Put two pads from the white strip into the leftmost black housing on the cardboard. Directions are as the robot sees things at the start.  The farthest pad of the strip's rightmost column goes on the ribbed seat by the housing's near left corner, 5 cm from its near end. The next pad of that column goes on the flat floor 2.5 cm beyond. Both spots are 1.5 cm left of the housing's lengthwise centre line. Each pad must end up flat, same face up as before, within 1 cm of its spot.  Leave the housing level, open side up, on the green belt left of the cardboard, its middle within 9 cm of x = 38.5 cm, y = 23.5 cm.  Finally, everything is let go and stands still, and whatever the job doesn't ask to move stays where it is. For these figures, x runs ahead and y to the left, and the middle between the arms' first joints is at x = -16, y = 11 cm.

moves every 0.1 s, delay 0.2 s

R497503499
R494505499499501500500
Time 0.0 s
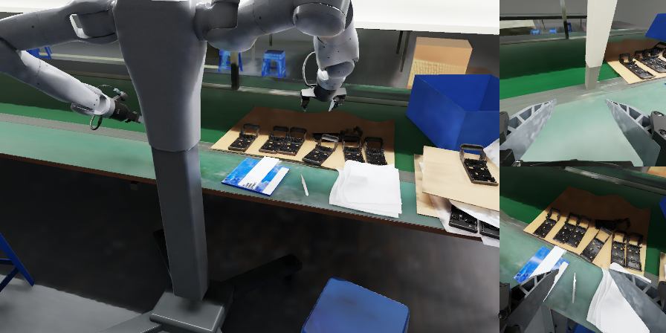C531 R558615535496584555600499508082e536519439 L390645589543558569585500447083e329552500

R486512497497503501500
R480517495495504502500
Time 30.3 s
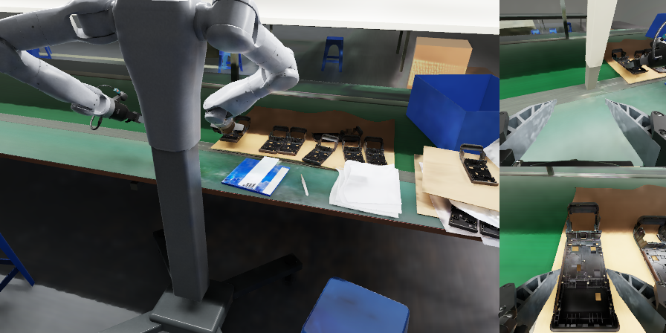C531 R481672610519573566596500472075e524579537 L390645589543558569585500447083e329552500

R458500534502490500500
R461504531502491500500
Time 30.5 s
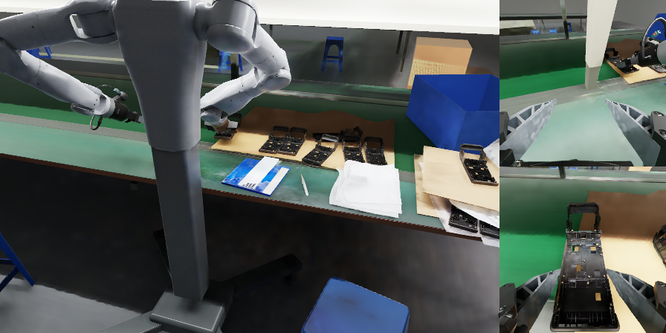C531 R473672618514572568598500479075e519580540 L390645589543558569585500447083e329552500

R464507528502493500500
R473514519501496500500
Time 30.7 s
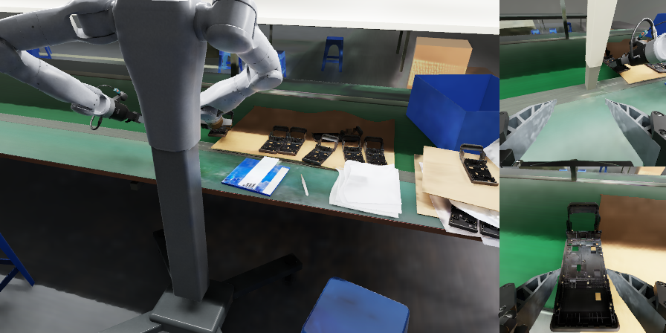C531 R467672623511571570599500484075e514581542 L390645589543558569585500447083e329552500

R480517513
R489516505
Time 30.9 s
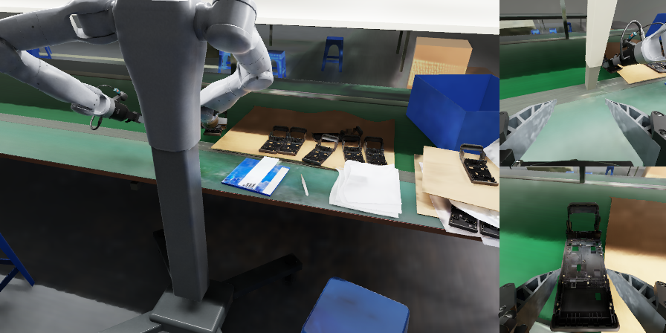C531 R461673629507570571599500489075e506582544 L390645589543558569585500447083e329552500

R493512500
R497506499
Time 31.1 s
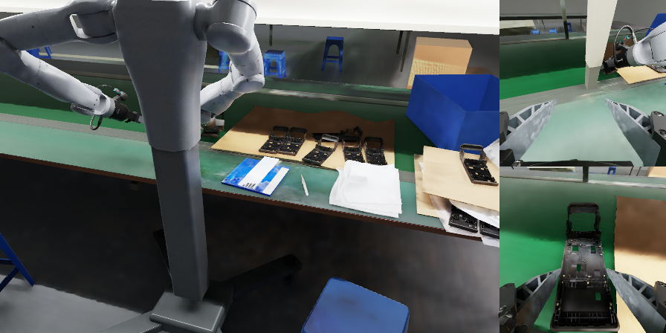C531 R457677633506569572600500491075e498584544 L390645589543558569585500447083e329552500

R499503499
R499501499
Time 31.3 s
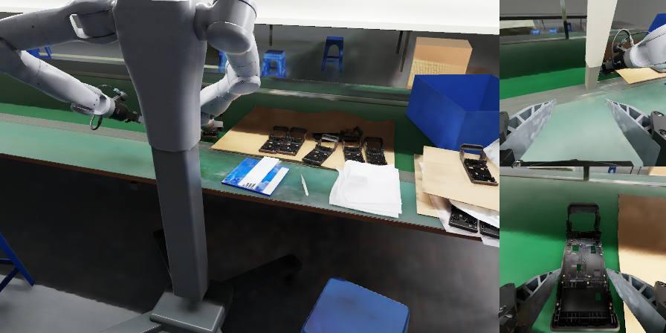C531 R456678633506569572600501491075e496585543 L390645589543558569585500447083e329552500

R499501499
R499501498
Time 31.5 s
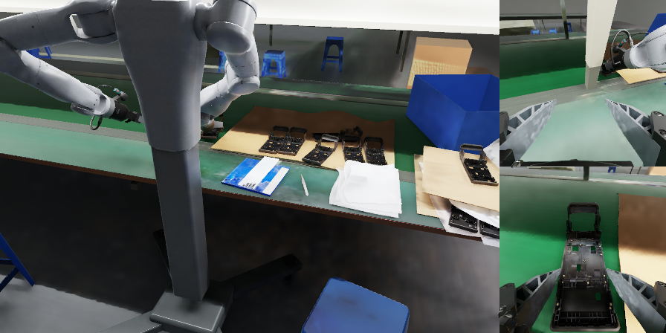C531 R456679633506569572600501491075e495585543 L390645589543558569585500447083e329552500

R499501498
hold
hold
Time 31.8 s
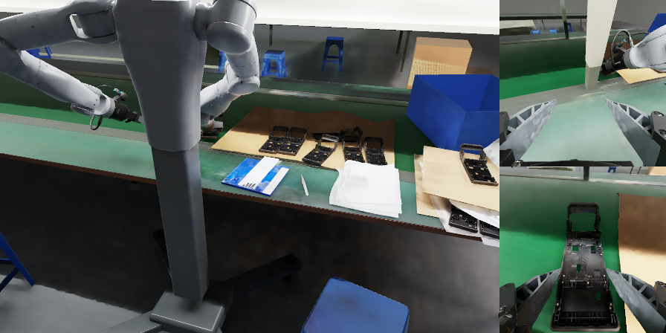C531 R456679633506569572600501491075e495585543 L390645589543558569585500447083e329552500

hold
R500504500500499500500
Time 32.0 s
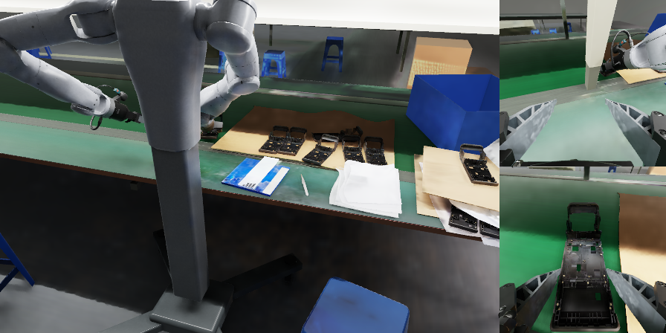C531 R456679633506570572600501491075e495585543 L390645589543558569585500447083e329552500

R500507500
R500508500
R499507499
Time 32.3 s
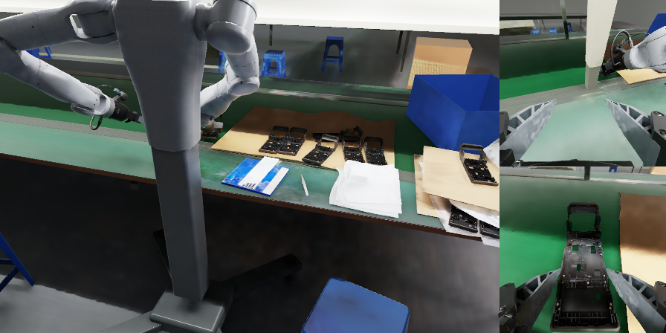C531 R456680633506570572600501491075e495585543 L390645589543558569585500447083e329552500

R499505499
R499505500
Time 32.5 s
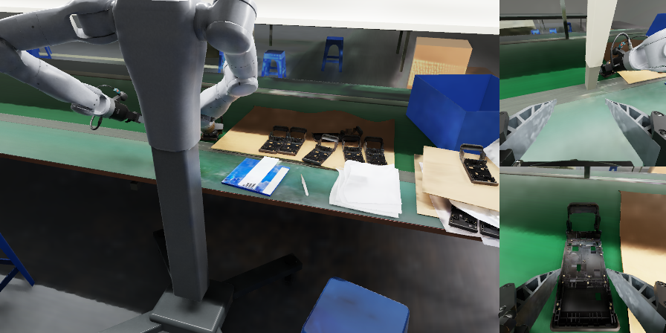C531 R456681633506570572600501492075e494586543 L390645589543558569585500447083e329552500

R499503500
hold
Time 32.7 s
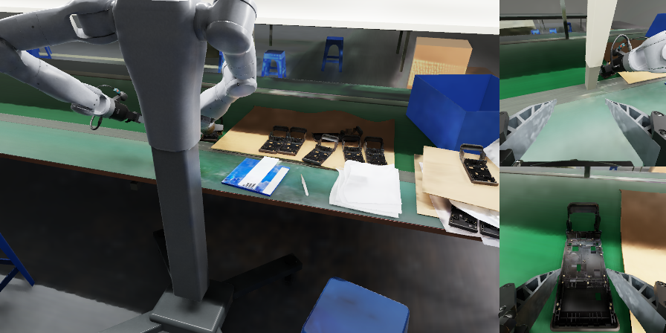C531 R456682633506570572600501492075e493586542 L390645589543558569585500447083e329552500

hold
hold
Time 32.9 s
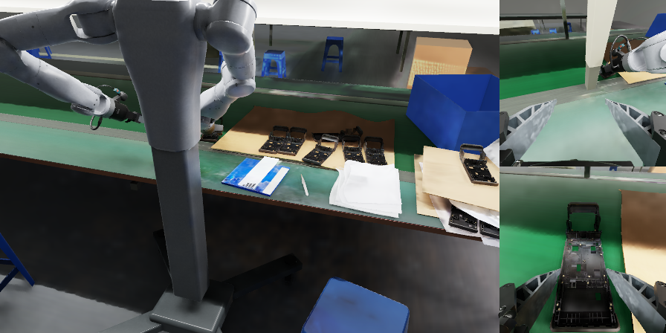C531 R456682633506569572600501491075e492587542 L390645589543558569585500447083e329552500

R499501499500499500514
R499501499500499500508
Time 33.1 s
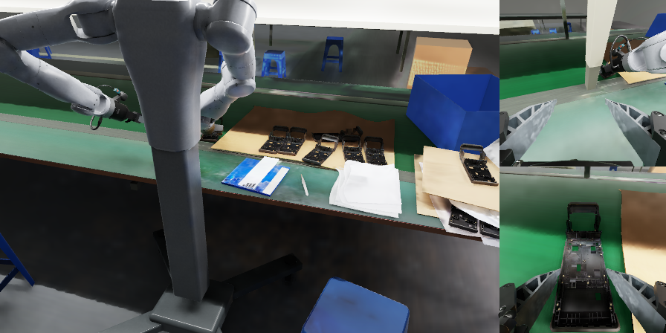C531 R456682633506569572600501491075e492587542 L390645589543558569585500447083e329552500

R500500500500500500506
hold
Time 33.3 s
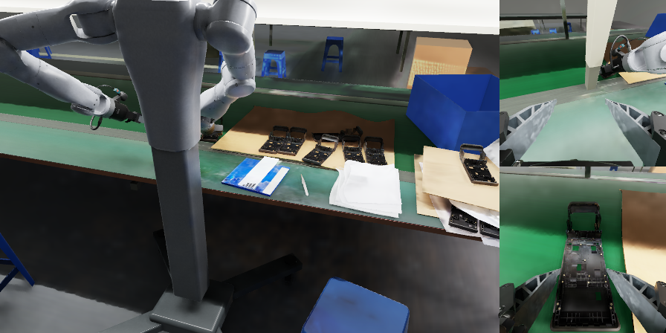C531 R456682633505569572600501492077e492587542 L390645589543558569585500447083e329552500

hold
hold
